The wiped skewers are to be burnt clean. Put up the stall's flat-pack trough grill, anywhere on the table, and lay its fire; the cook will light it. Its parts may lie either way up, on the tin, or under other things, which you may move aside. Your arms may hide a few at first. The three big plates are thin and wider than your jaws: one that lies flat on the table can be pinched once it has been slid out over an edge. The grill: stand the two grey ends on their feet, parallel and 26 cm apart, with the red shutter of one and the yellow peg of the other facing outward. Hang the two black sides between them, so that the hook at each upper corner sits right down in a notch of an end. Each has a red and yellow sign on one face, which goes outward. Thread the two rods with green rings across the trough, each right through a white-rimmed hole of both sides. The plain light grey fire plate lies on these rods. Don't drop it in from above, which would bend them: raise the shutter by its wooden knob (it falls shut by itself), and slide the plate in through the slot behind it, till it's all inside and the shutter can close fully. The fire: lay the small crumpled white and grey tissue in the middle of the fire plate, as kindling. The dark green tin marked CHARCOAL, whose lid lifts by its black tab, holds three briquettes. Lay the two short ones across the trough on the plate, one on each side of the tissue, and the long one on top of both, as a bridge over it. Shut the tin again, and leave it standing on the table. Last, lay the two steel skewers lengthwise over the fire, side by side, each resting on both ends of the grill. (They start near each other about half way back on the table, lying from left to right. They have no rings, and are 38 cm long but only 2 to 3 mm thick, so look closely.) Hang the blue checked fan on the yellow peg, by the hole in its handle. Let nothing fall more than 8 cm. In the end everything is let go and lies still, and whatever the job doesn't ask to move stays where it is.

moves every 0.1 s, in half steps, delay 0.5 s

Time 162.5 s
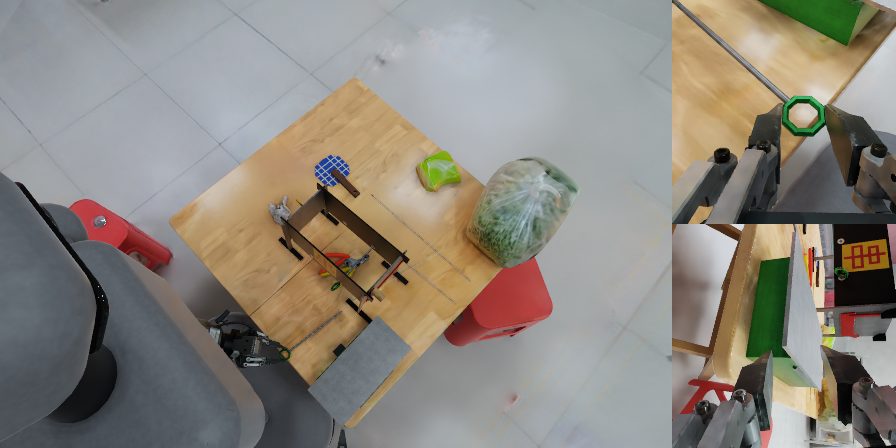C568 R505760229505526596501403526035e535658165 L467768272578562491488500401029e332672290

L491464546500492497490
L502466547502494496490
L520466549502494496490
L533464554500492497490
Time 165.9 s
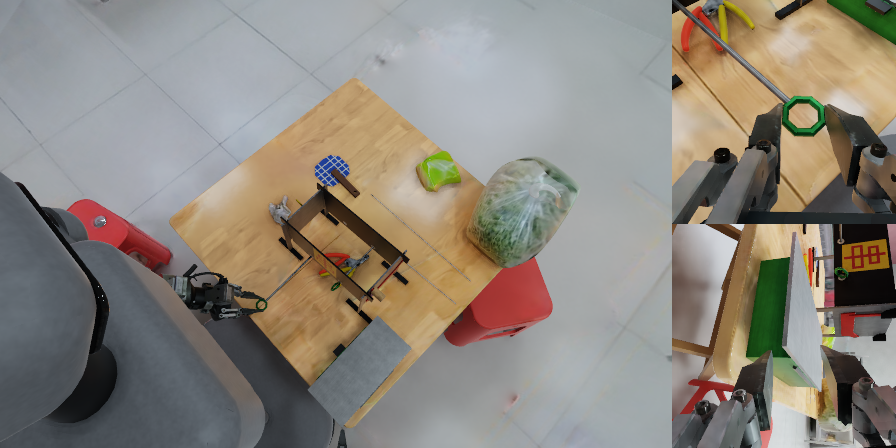C568 R505760229505526596501403526035e535658165 L455752300579562503504499400029e322653300

L503500503
hold
hold
hold
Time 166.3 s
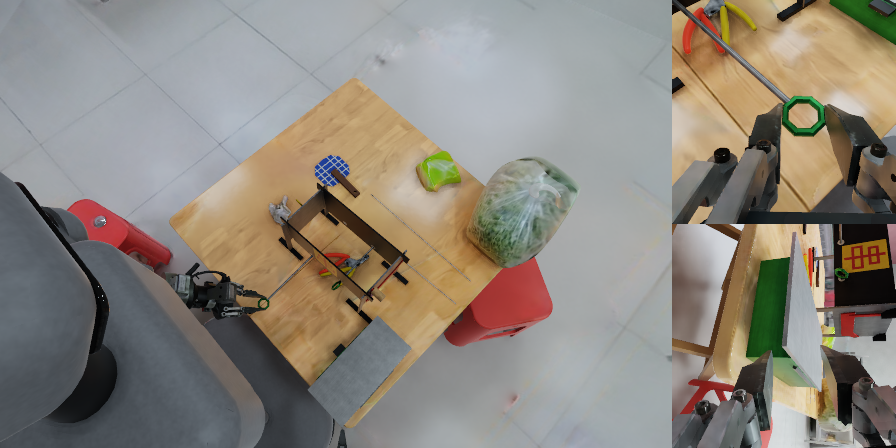C568 R505760229505526596501403526035e535658165 L456752300578562503504499400029e322654300

hold
hold
hold
L509500510
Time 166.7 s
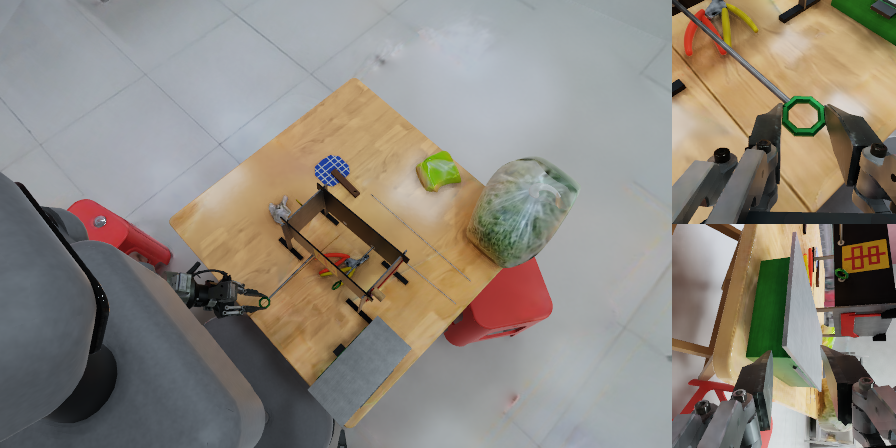C568 R505760229505526596501403526035e535658165 L457752301579562502504499400029e322654300

L517500519
L524500527
L524500527
L529500533
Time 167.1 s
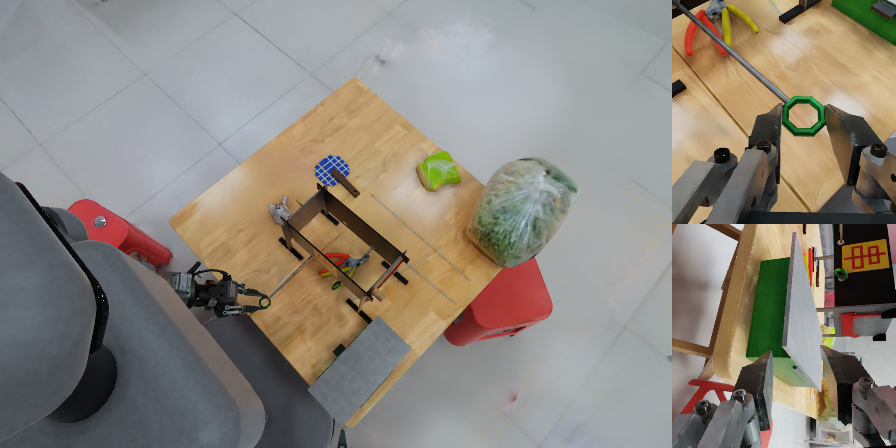C568 R505760229505526596501403526035e535658165 L457752301579562503504499400029e323655300

L535500539
L537498542
L537498542
L537498542
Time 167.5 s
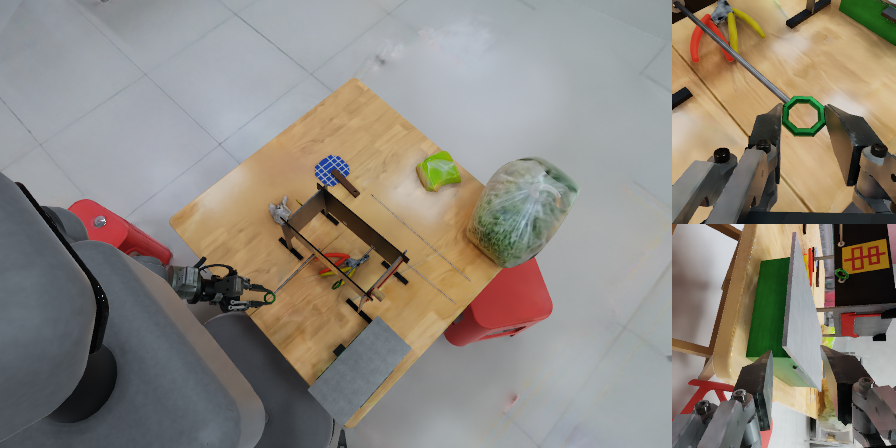C568 R505760229505526596501403526035e535658165 L460752304578562502504498400029e324657301

L536500540
L521500527e514522498
L517500522e512518495
L520500522
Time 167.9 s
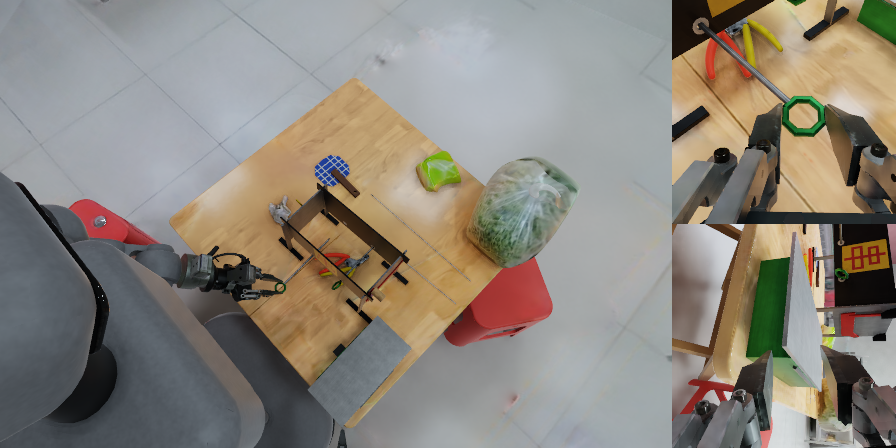C568 R505760229505526596501403526035e535658165 L467752311578562502504498400029e327664303

L516500521
L512500516501500499490
L512502513503500497490
L511500512501498499490
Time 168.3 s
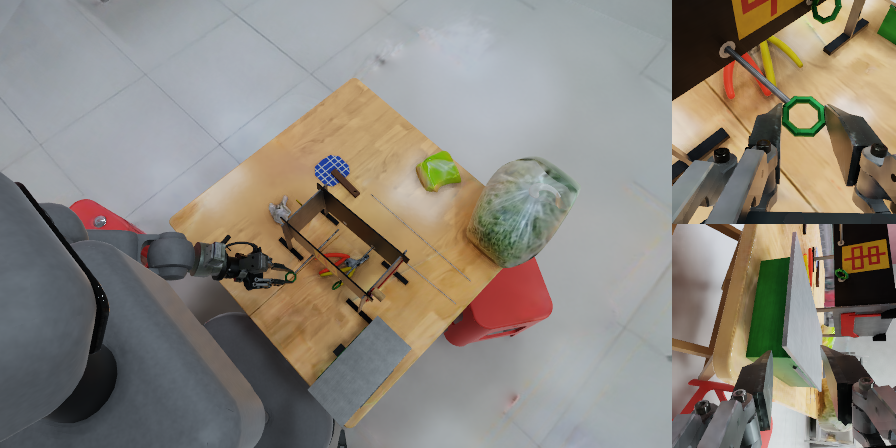C568 R505760229505526596501403526035e535658165 L473752318579562502504498400029e331669304

L510500508499496501490
L507498505496498504490
L504496504
L501496504499502501490
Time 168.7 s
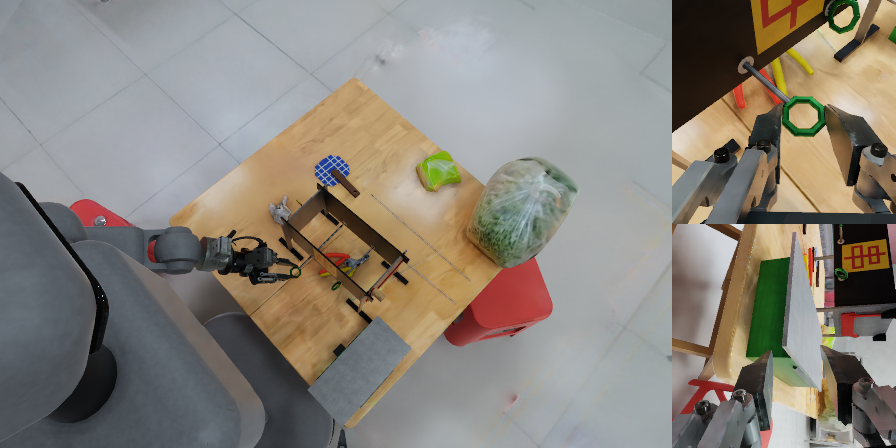C568 R505760229505526596501403526035e535658165 L476752321579561503504499400029e333672305

L498498504499504501490
L498498504
L499500501501502499490
L501500501
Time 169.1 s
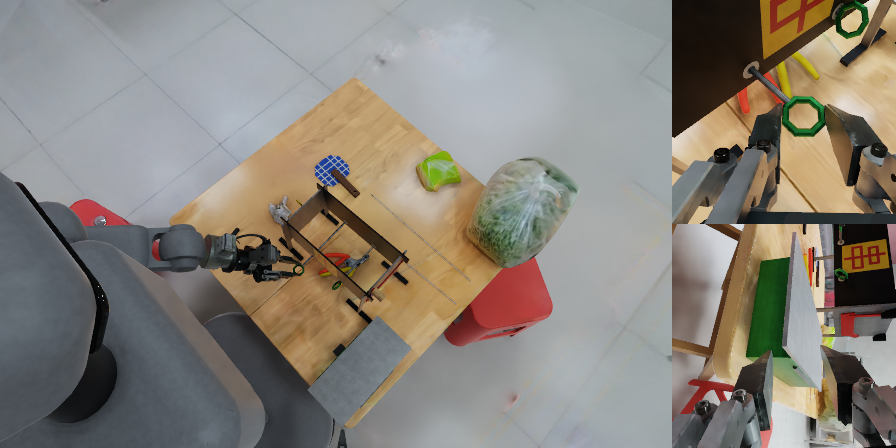C568 R505760229505526596501403526035e535658165 L477753322578562503505498400029e335674305

L501502501503498497490
L501500501
L503500500500496500490
L506500503
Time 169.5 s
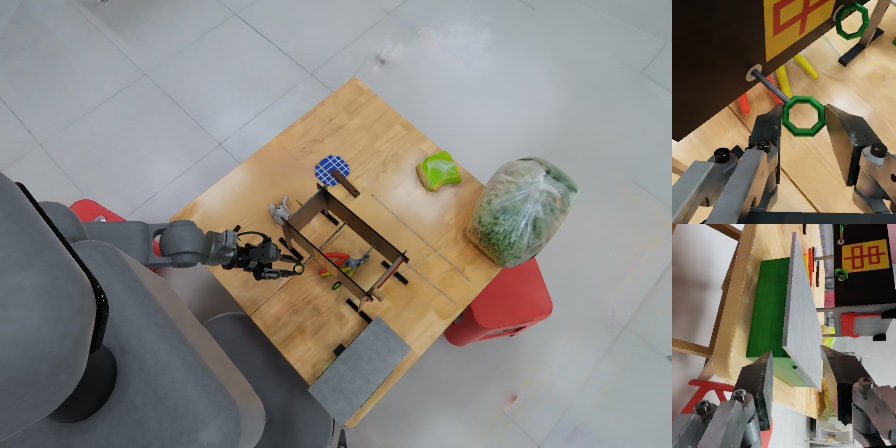C568 R505760229505526596501403526035e535658165 L477752323578563501504497400029e335673306

L505498506
L507500507501502499490
L507502507503502497490
L503502506
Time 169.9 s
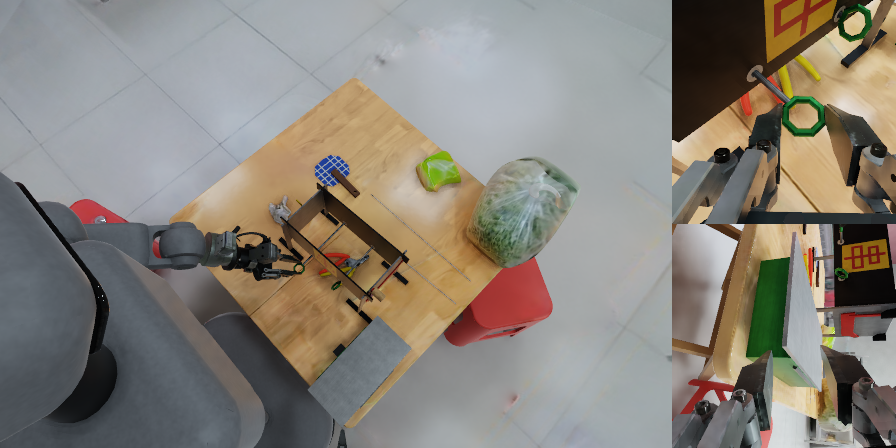C568 R505760229505526596501403526035e535658165 L477752323578562502505498400029e335674306

hold
hold
hold
hold
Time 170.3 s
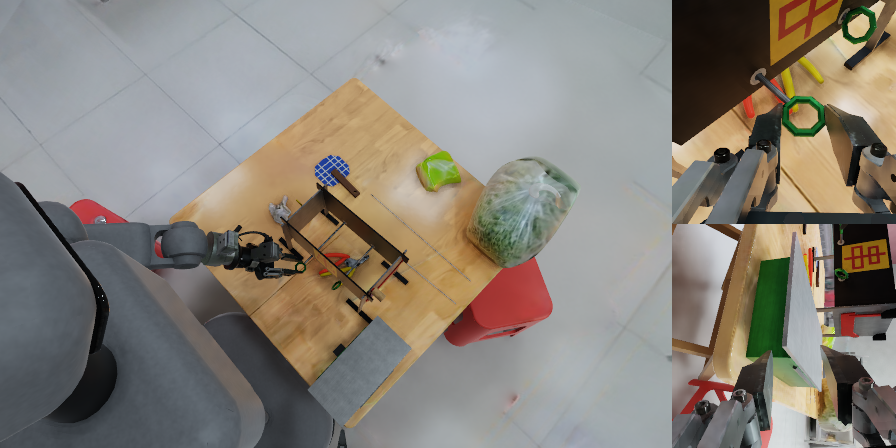C568 R505760229505526596501403526035e535658165 L478752324578562503505498400029e336675305

hold
L504498504
L510496508
L512498513
